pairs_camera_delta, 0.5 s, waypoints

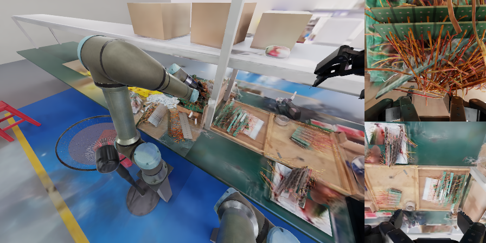R 404 -85 296, 27 30 91, -83 -40 38, 87. L 168 -202 872, 73 37 57, 19 -92 34, 49. Camera 716, 0 -69 -73

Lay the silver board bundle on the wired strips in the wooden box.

R: position x=-1 y=+0 z=+1 rotation rx=+0.0 ry=-0.1 rz=+0.0 grip=+1 | L: position x=+5 y=+7 z=+20 rotation rx=+0.1 ry=+0.1 rz=+0.0 grip=+25
